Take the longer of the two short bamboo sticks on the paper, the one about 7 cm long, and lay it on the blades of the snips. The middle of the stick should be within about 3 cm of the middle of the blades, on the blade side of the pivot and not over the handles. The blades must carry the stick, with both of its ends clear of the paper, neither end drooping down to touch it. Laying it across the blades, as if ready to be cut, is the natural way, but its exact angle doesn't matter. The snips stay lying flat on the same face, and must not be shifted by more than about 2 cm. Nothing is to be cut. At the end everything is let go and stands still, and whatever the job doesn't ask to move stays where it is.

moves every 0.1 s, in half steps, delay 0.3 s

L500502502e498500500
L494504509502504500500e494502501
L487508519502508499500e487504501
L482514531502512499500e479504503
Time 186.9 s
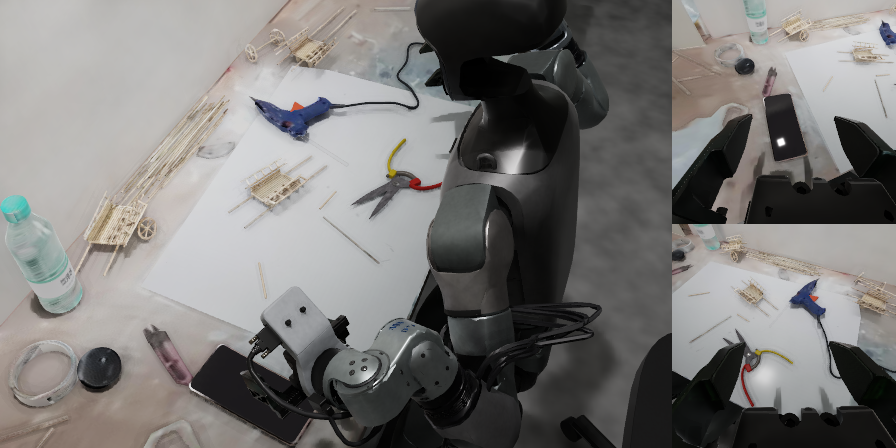C549 R536666477420560498500503600082e595663454 L484668351443559558569497572082e541667328

L477520542503516497500e474506504
L475524552503518497500e470506505
L473526561503522497500e464506506
L475530570503524497500e461506509
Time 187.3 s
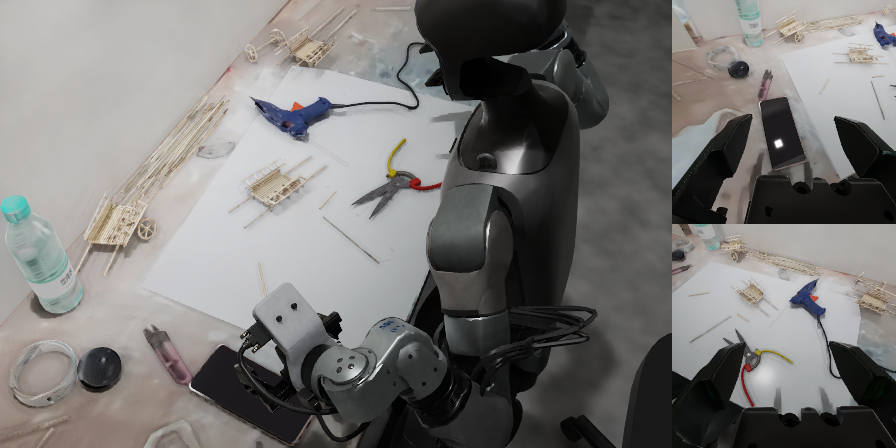C549 R536666477420560498500503600082e595663454 L482670355446558561573495569082e538668329

L477532579501526496500e456506510
L480536584499528496500e454502511
L485536587495528495500e452500513
L491538588493528494500e452498513
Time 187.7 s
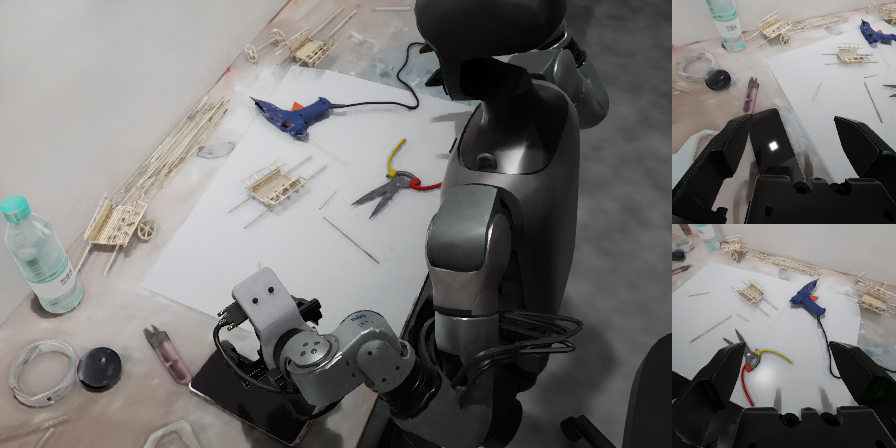C549 R536666477420560498500503600082e595663454 L477675365455558568580492560082e532669330

L495540587491526496500e453496515
L501542582490526498500e457496514
L506542578488524497500e459494515
L508542570486522499500e459492515
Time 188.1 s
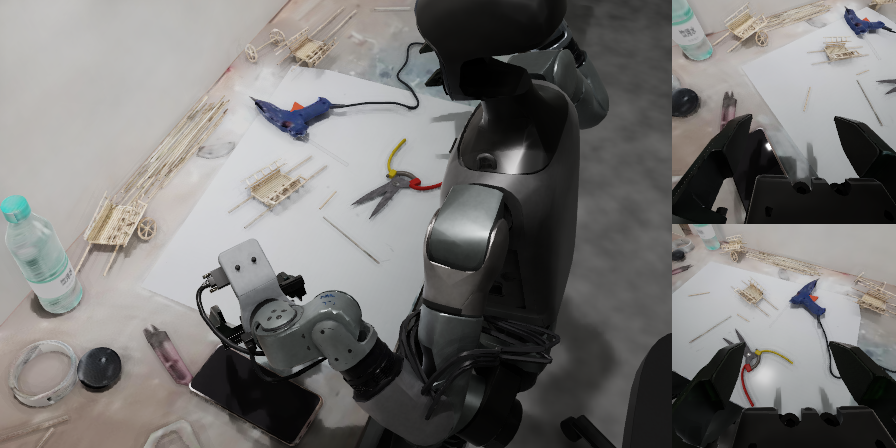C549 R536666477420560498500503600082e595663454 L474681380468561573588491547082e524670333

L510542560485520501500e464490514
L512542550485520501500e468490513
L510536542485516503500e470490513
L508532535486514505500e472490512
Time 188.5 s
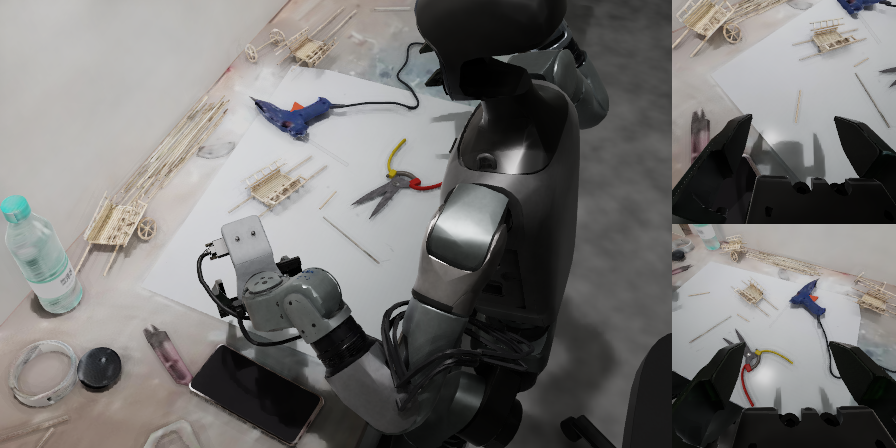C549 R536666477420560498500503600082e595663454 L474689392478567571593493535082e516669335

L508528527486512505500e477490509
L505522520489508503500e480490507
L503512515493506504500e484492506
L502506511497504503500e491494504
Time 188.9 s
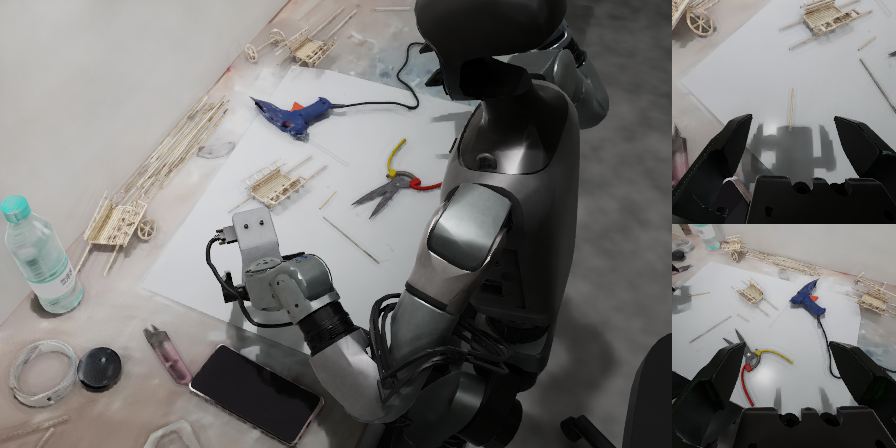C549 R536666477420560498500503600082e595663454 L476696399484574566596497527082e511667337

L498496508e493496502
L494492507
L494488507
L494488507
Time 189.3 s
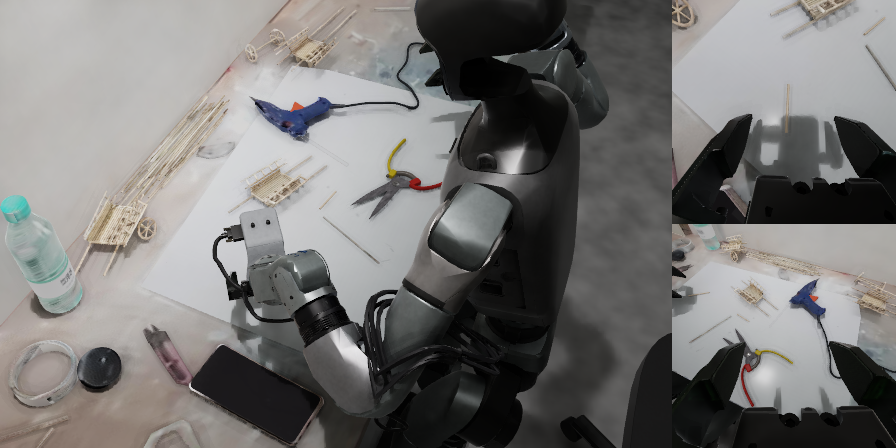C549 R536666477420560498500503600082e595663454 L478700400486577562597498524082e509666338

L494488507
L495488505
L495490505
L497492503
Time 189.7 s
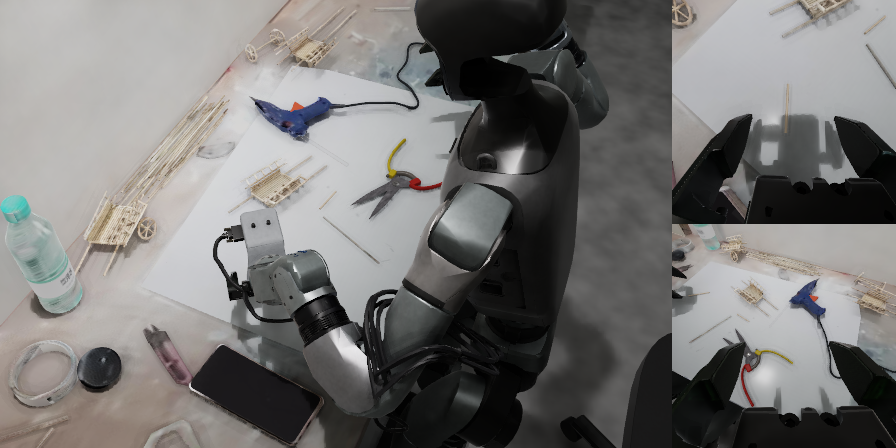C549 R536666477420560498500503600082e595663454 L478700401486577562597498524082e509666338

L498494501
L498496501
hold
hold
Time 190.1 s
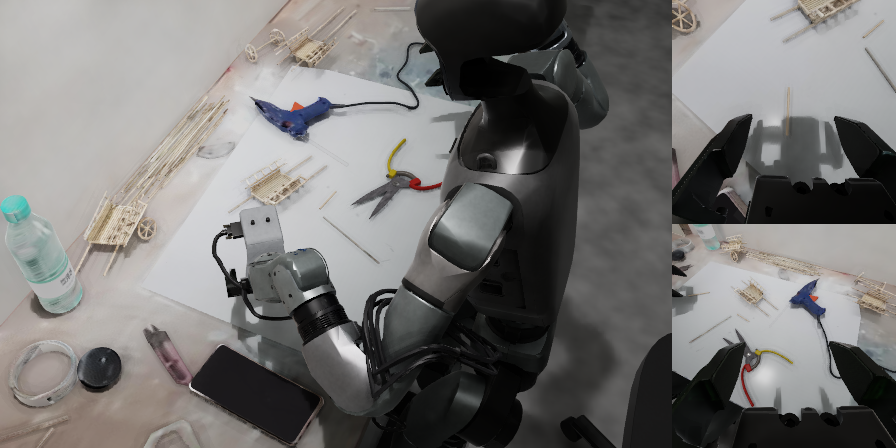C549 R536666477420560498500503600082e595663454 L477699401485576563597500524082e509666338

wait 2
L497506503500500500460
L496512507500500500460
L496518509498502500460
L496522507498502500468
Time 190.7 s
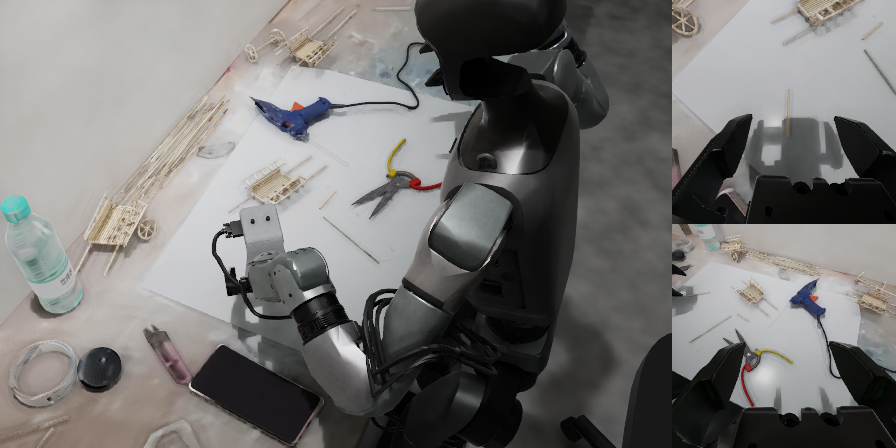C549 R536666477420560498500503600082e595663454 L477699401485576563597500524082e509666338

L496522507498502500480
L496520507500500500493
L499516506
L499514504
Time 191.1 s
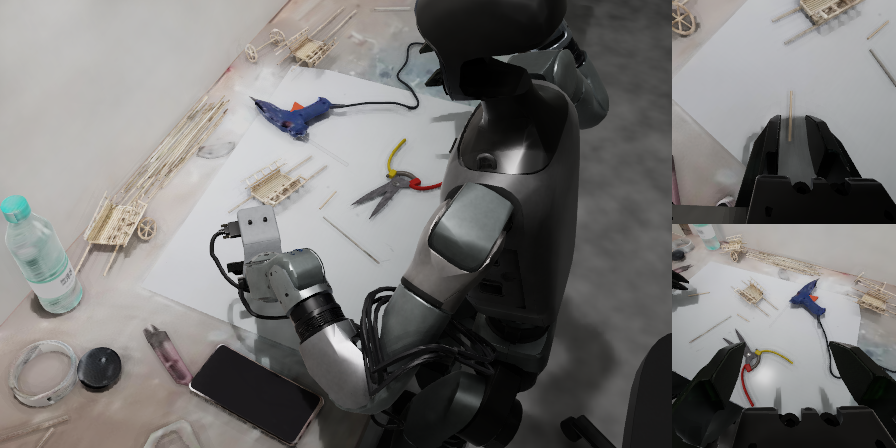C549 R536666477420560498500503600082e595663454 L476701403485576563597500524020e508666340

L500516502
L500518502
L501516502498502500500
L501516502
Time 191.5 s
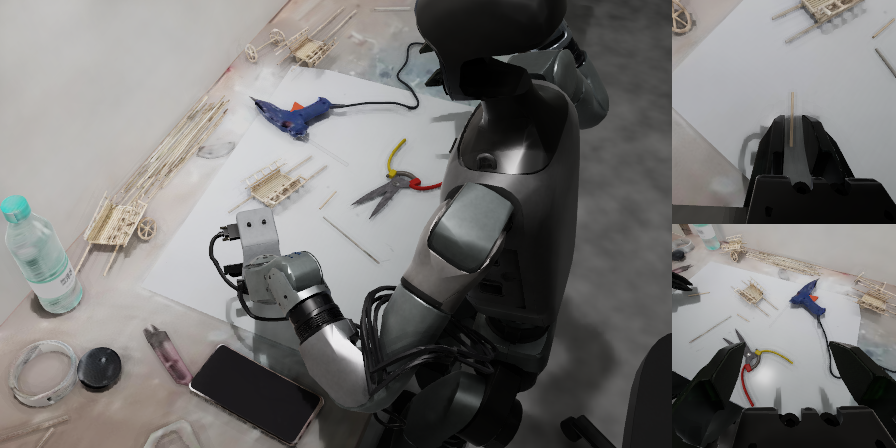C549 R536666477420560498500503600082e595663454 L475703404485576564597500524016e508667340

L501514502
L501512504
L501510504
L501508502
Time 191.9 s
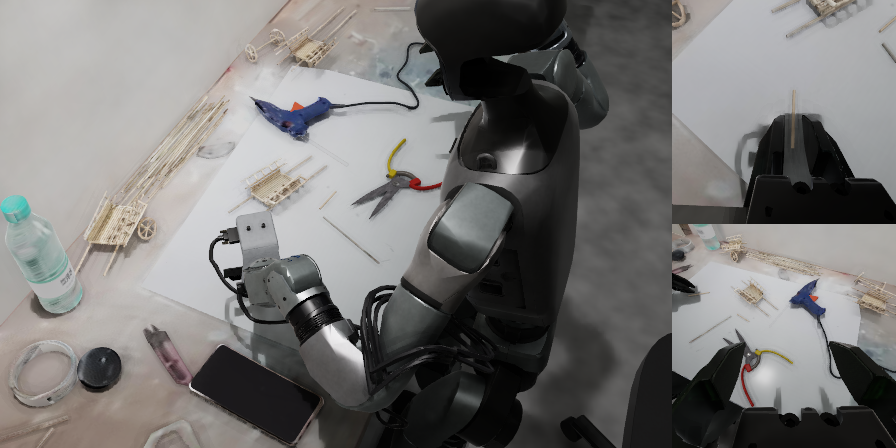C549 R536666477420560498500503600082e595663454 L475705404485576563597499523016e508668341

L500508502
L501510502
L501512502
L501512502
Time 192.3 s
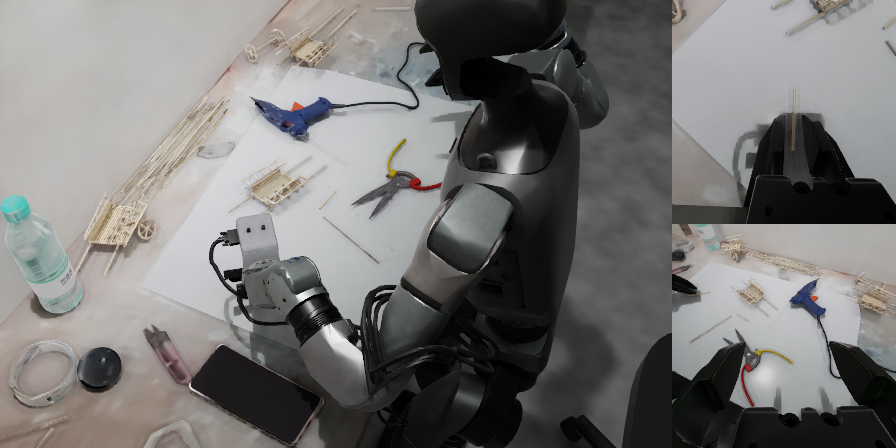C549 R536666477420560498500503600082e595663454 L475706404485576563597499523016e509668341

L502512500
L504512501
L504510501
L504508501
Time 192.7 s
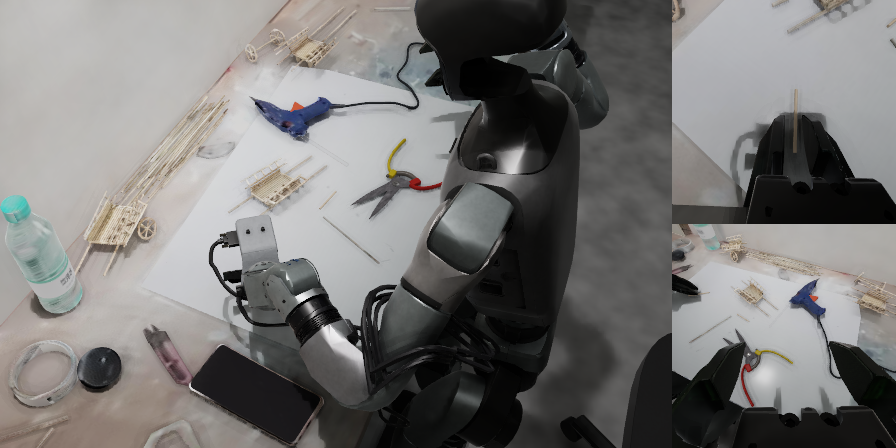C549 R536666477420560498500503600082e595663454 L475707404485576563597500523016e509669341

L504506499
L504506501
L504506501
L504504501
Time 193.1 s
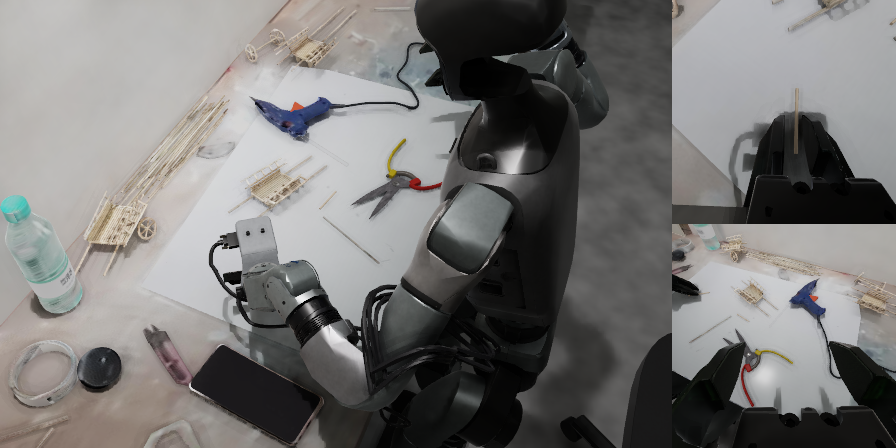C549 R536666477420560498500503600082e595663454 L474708404485576563597500523016e509669342

hold
hold
hold
hold
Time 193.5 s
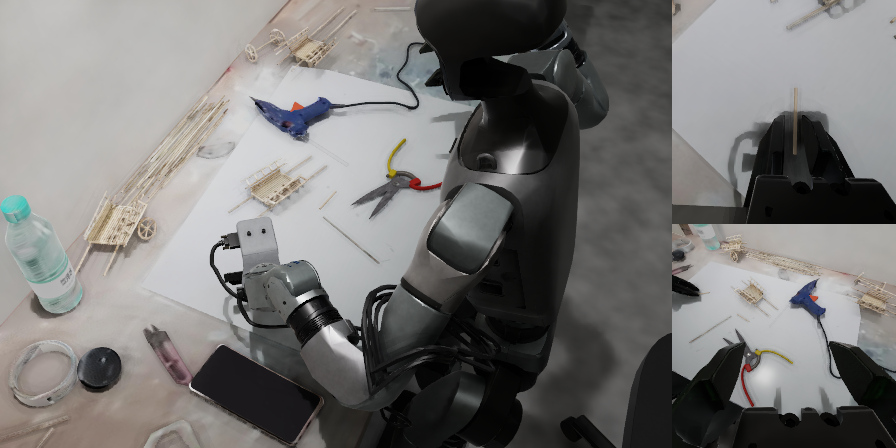C549 R536666477420560498500503600082e595663454 L475709405485576563597500523016e509669342

L500504500500500500495
L500506500500500500495
L500506500
L499504498
L500504498498500500488
L500504498498500500488
L501504496
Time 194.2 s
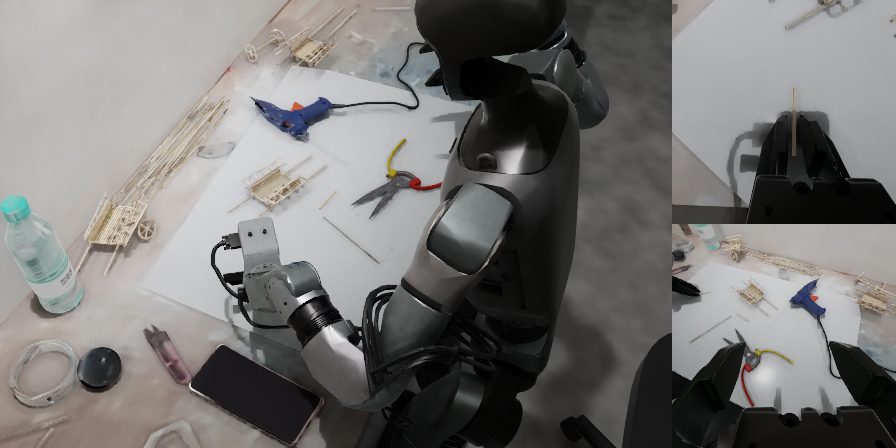C549 R536666477420560498500503600082e595663454 L475709405485576563597500523012e509669342

L501504496
L500504498
L500504498
L500492498
L500482498
L504470499500496500498
L505462505502494500498
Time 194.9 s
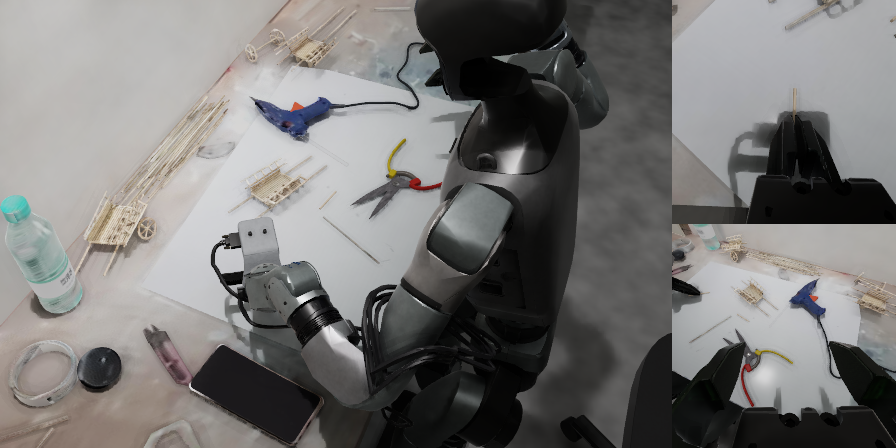C549 R536666477420560498500503600082e595663454 L475709405485576564597500522002e509669342

L503454511506494501498
L503458511504494501498
L505458514505494503498
L508458516505494503498
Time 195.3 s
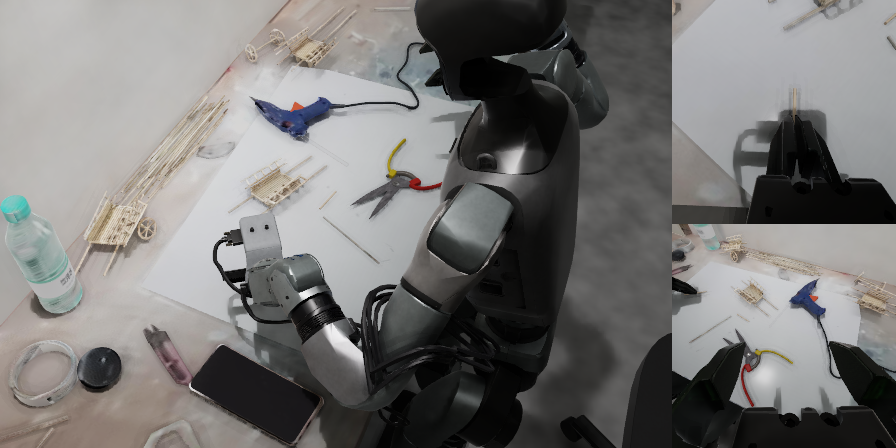C549 R536666477420560498500503600082e595663454 L476707404485578561597500524002e509669342

L511458515505494503498
L509462514504494501498
L504472509
L501482506
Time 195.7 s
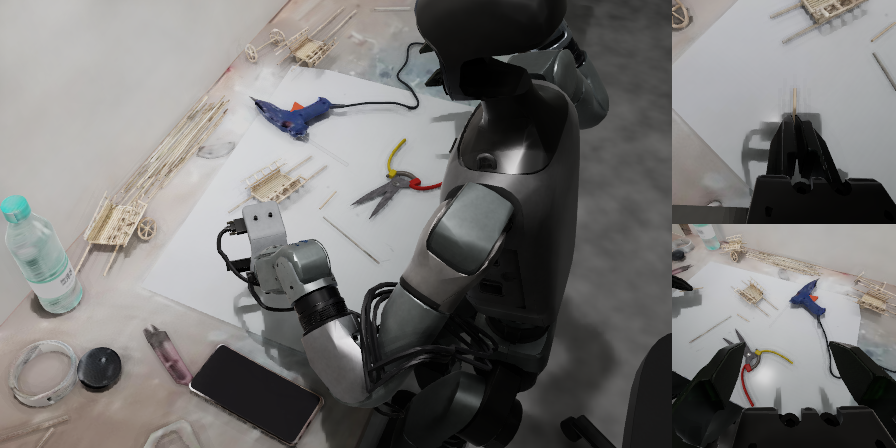C549 R536666477420560498500503600082e595663454 L478701405482578561596500529002e508669343

L499488506
L498488508505502503498
L498488508505502503498
L498490508
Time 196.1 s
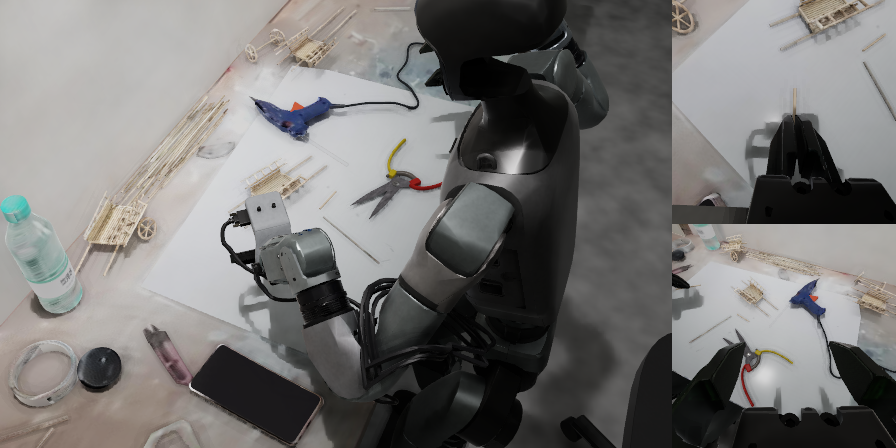C549 R536666477420560498500503600082e595663454 L479699406481578560595499531002e508670345

L497494503
L500496502
hold
hold
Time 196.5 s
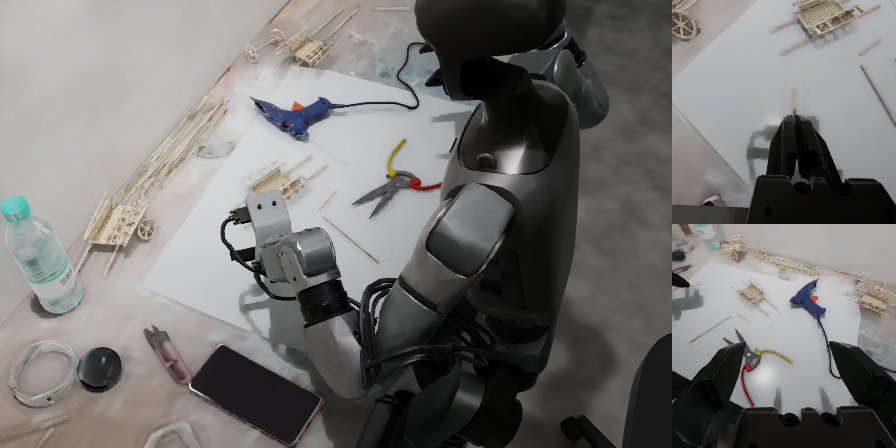C549 R536666477420560498500503600082e595663454 L479698407481577561595500531002e507670345

hold
hold
L501502504e500500502
L506500518504504501498e496502507
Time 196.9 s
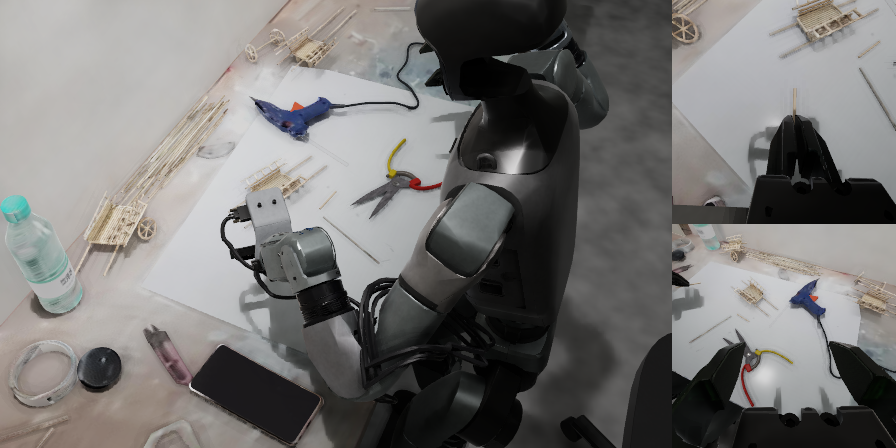C549 R536666477420560498500503600082e595663454 L479697407481576562595500530002e507670345

L515496541508508502498e494504515
L527492566514514503498e490506524
L541488586518518502498e486504532
L553484597522520501498e485504537
L567480607523520499498e481502543
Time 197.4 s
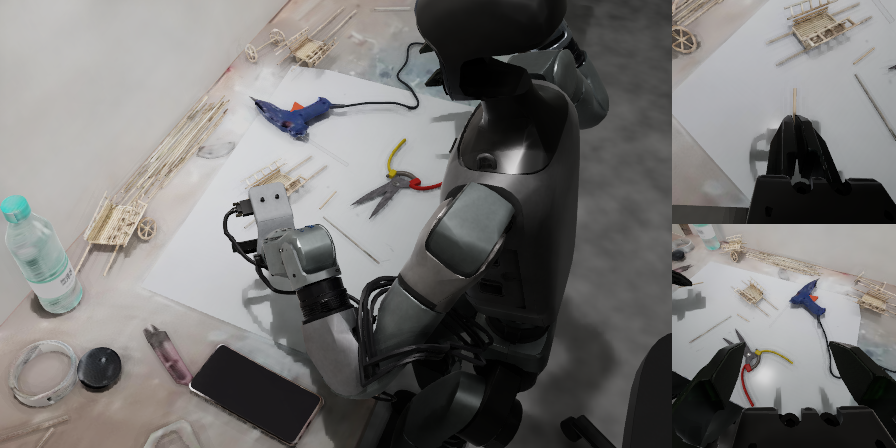C549 R536666477420560498500503600082e595663454 L479696411481574565596501528002e507671347

L577476607523518497498e482500549
L588476604522516493498e481498553
L594480595519512490498e483496553
L599486584513510487498e482492557
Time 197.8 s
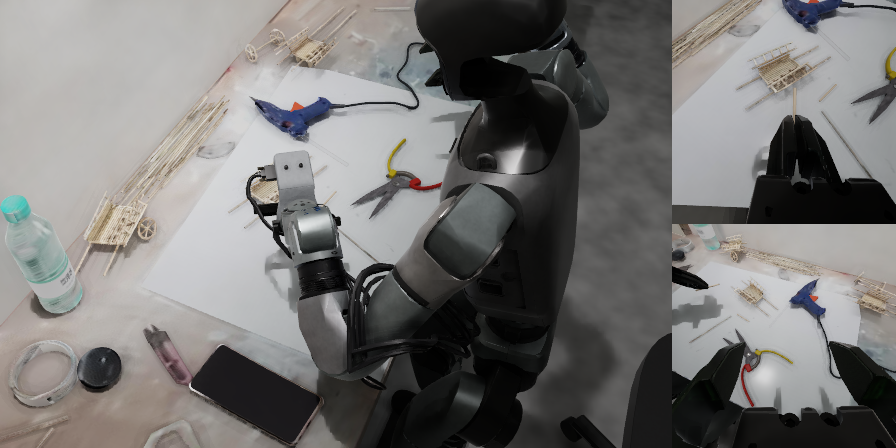C549 R536666477420560498500503600082e595663454 L488692429487563576599500517002e504671354

L598494569508506485498e484488558
L593506551499502485498e486486556
L584518535491496487498e488482557
L574530518482494491498e491482555
